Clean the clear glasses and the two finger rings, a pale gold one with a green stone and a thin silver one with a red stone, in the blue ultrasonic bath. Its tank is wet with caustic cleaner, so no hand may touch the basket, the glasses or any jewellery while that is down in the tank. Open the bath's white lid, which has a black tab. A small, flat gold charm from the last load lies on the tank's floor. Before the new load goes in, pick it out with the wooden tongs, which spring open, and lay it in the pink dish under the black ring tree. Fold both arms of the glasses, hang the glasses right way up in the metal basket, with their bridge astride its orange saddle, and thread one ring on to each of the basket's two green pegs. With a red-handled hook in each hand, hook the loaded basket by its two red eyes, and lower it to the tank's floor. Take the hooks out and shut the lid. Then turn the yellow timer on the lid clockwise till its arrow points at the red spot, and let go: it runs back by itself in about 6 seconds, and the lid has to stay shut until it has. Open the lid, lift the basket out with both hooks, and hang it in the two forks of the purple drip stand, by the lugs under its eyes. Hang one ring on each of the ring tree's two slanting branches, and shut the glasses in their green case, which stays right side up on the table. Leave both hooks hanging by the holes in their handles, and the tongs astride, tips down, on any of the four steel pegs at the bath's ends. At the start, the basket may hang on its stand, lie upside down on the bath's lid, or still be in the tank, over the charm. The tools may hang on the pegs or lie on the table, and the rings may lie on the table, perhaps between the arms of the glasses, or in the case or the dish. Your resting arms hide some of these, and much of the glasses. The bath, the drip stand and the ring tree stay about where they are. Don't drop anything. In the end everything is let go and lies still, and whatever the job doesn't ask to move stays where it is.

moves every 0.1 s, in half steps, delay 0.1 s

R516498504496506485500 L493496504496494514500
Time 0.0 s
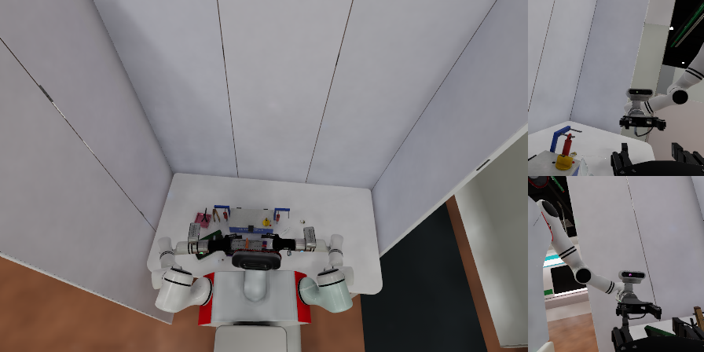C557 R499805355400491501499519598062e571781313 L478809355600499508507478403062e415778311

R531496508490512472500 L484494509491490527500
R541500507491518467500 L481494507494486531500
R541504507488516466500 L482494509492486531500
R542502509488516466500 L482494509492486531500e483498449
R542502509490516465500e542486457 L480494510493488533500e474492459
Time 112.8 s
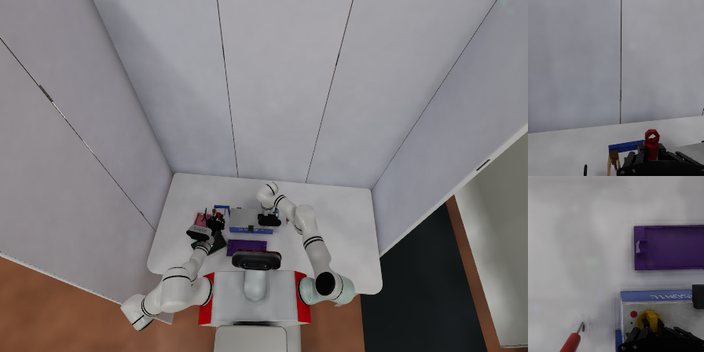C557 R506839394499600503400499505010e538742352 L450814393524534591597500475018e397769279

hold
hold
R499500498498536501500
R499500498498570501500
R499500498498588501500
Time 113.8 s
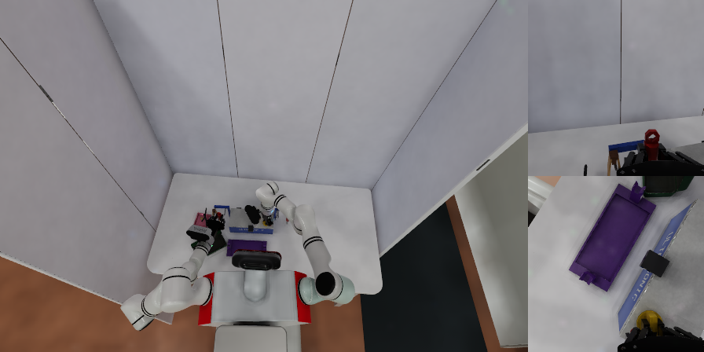C557 R506838394499600502462497592011e538742352 L450814393524534591597500475018e397769279

R500502500499600502500
R500500500499600502500
R500500500499590502500
R500500500501580502500
R500500500500544500500
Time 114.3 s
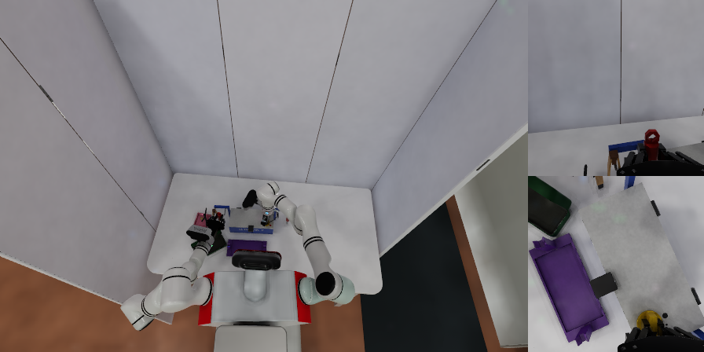C557 R506838394499600502551498586011e538742352 L450814393524534591597500475018e397769279

R500500500500508500500
R500500500500500500505
hold
hold
hold
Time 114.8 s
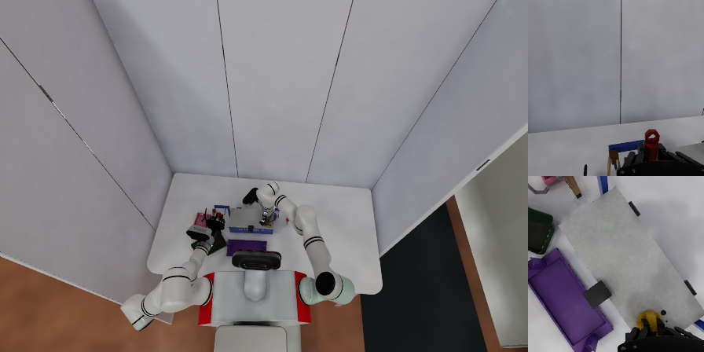C557 R506839393499600502560499580011e538742352 L450814393524534591597500475018e397769279

R500500500500500500515
R500500500500500500515
R501500502500500500512
hold
hold
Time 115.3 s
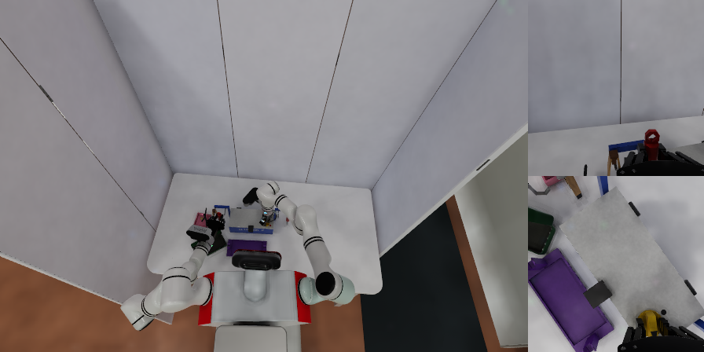C557 R506838393499600502560499580025e539742352 L450814393524534591597500475018e397769279

hold
hold
R499474498
R501446498
R500460485510500514500
R493488469520502526500
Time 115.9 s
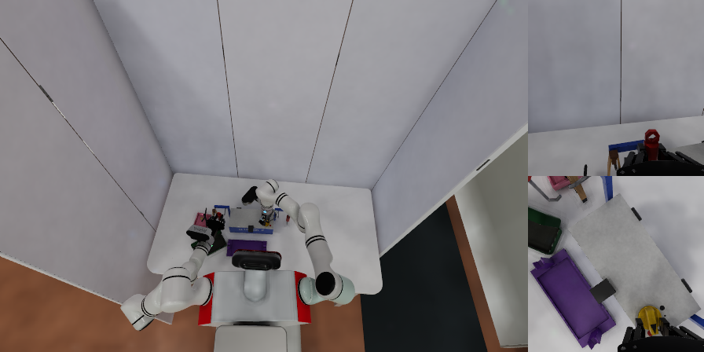C557 R503831392495600505560499580026e547742352 L450814393524534591597500475018e397769279

R502510456521500529500
R507514465522502527500
R498516471522502527500
R492516473523500529500
R492518477523500529500
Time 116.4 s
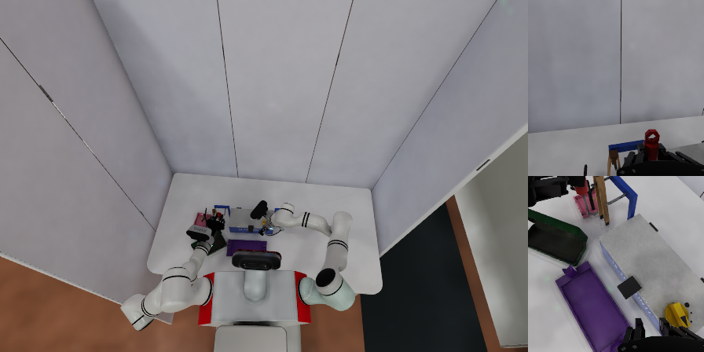C557 R500834382471593522560499580026e574750346 L450814393524534591597500475018e397769279

R492520477520502528500
R489520482520502528474
R485520483523500529474
R481520485521500529485
R482520486521500529500
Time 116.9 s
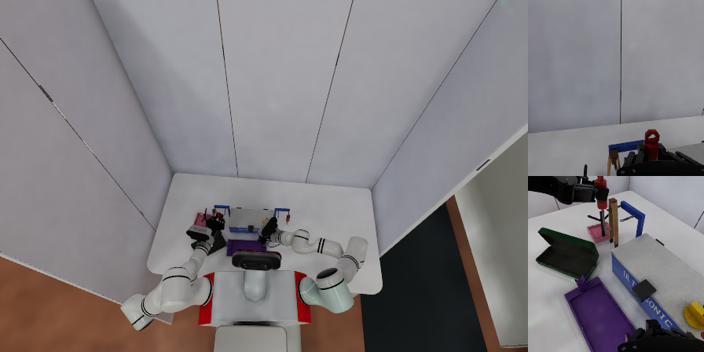C557 R497838377449577539560499580000e588764327 L450814393524534591597500475018e397769279

R484518496521500529500
R485518500521500529500
R486512508520500528500
R486508510515500525500
R487504512514500521500
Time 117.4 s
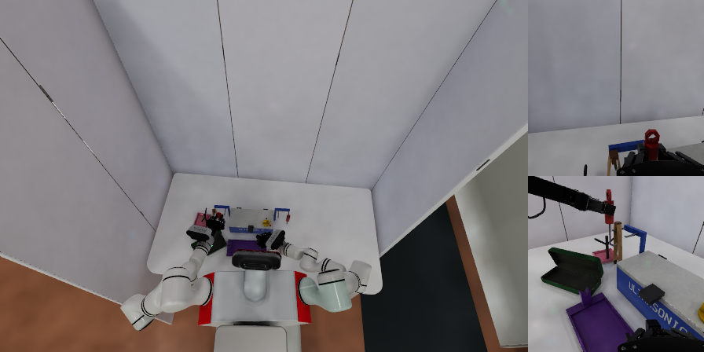C557 R493843378431551552560500580000e588774309 L450814393524534591597500475018e397769279

R488502510513500515500
R488502508510500514500
R489502511510498514500e480506518
R491504511510498514500e477506523
R491496513508500512500
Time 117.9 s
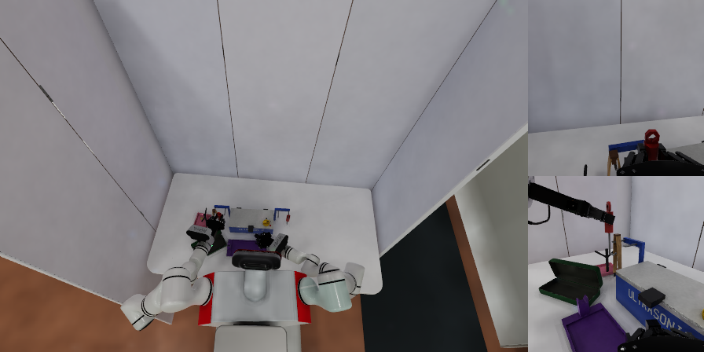C557 R491844380426539555560499580000e584777308 L450814393524534591597500475018e397769279

R491496505504500505500
R494496502
hold
hold
R503502503
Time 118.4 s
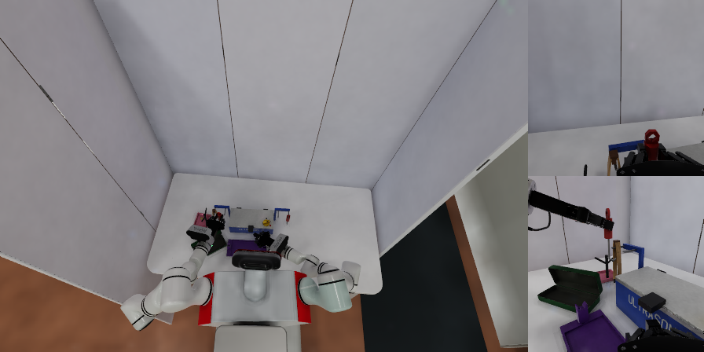C557 R490844381425534556560500580000e582778310 L450814393524534591597500475018e397769279

hold
hold
hold
hold
hold
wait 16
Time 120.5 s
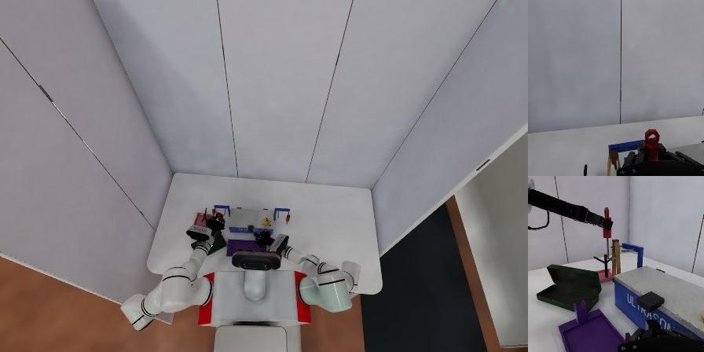C557 R490844381425535556560500580000e582778310 L450814393524534591597500475018e397769279

hold
hold
hold
hold
hold
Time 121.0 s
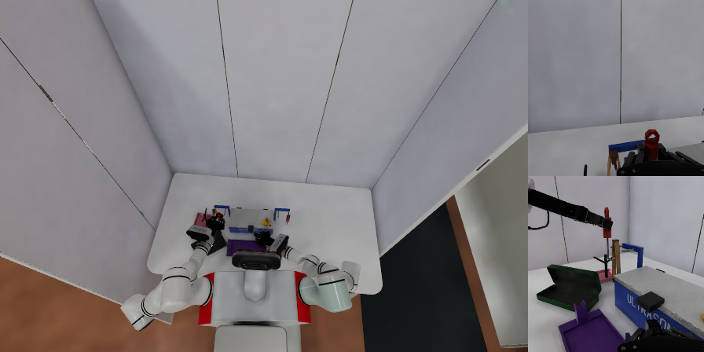C557 R490844381425535556560500580000e582778310 L450814393524534591597500475018e397769279

hold
hold
hold
hold
hold
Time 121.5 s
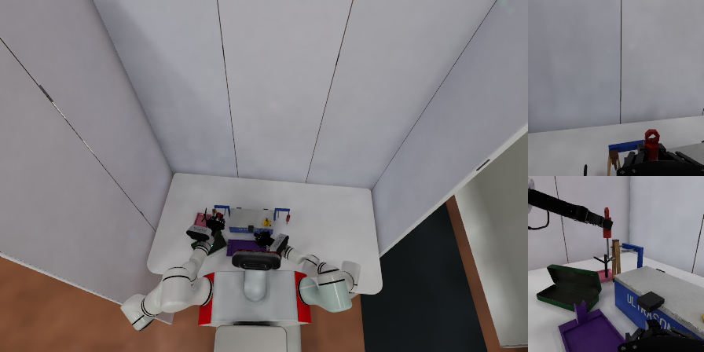C557 R490844381425535556560500580000e581778310 L450814393524534591597500475018e397769279

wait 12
R482506516
R462514529
R463490523
R474466511
R495444512
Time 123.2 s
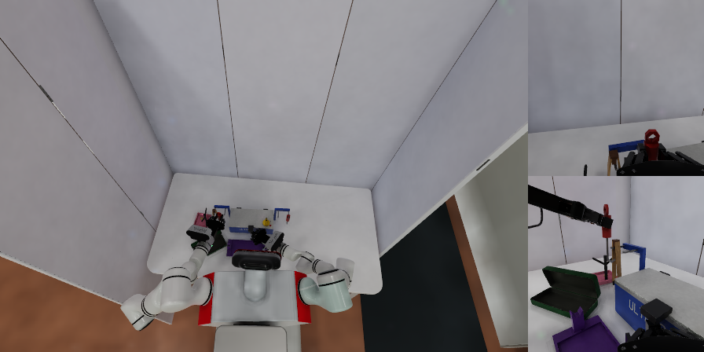C557 R484843385425534556560500580000e579778313 L450814393524534591597500475018e397769279

R506430513
R512426520
R512434521
R510436537
R508436543
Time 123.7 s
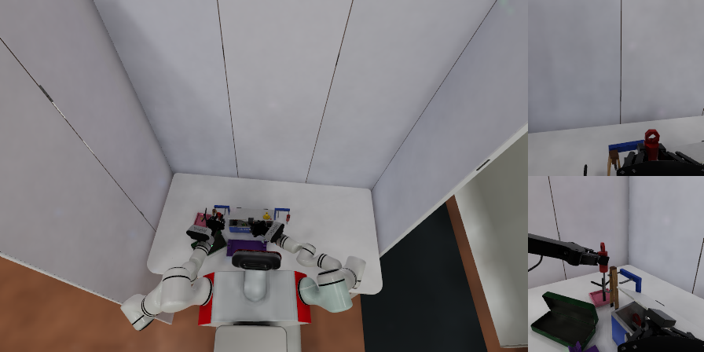C557 R484824390425534556560501580000e586773316 L450814393524534591597500475018e397769279

R509444554
R507448560
R505462563
R505474557
R504484543
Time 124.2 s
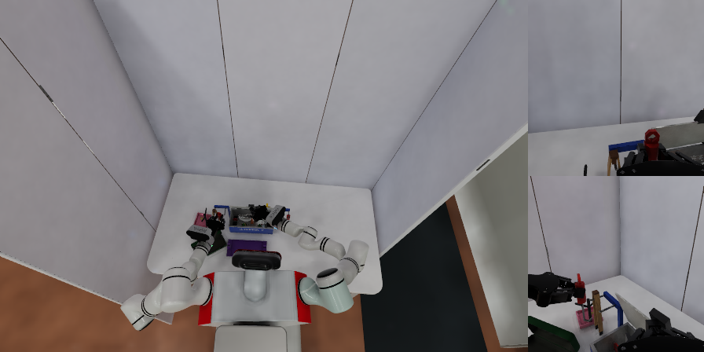C557 R485814403425534556560501580000e588765327 L450814393524534591597500475018e397769279

R503488526
R502492522
R502496522
R504496522
R502496516
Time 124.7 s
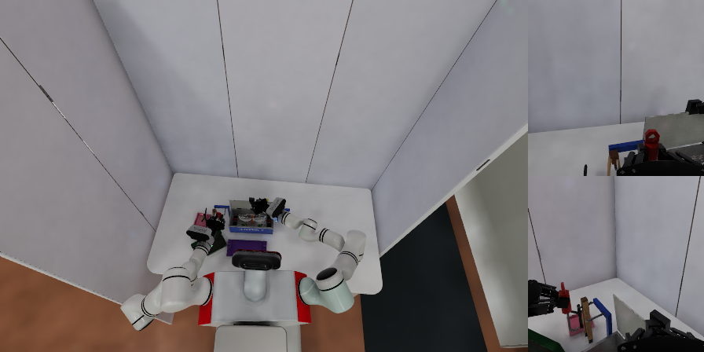C557 R486811410425534556560500580000e586759334 L450814393524534591597500475018e397769279

R503498512
R503498510
R503500512
R504500515e493482519
R502500514e493482519
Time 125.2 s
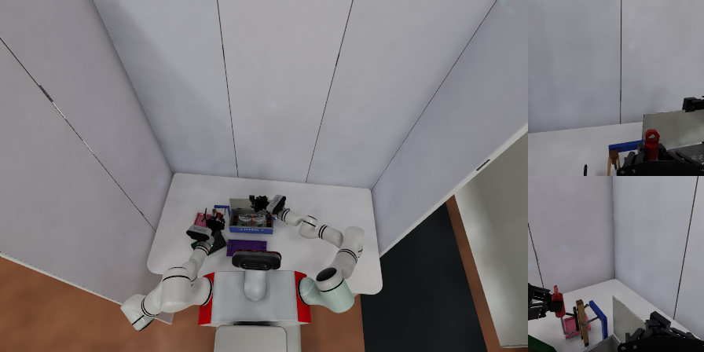C557 R486811413425534556560499580000e585757337 L450814393524534591597500475018e397769279

R503498510
R503498503
hold
hold
hold
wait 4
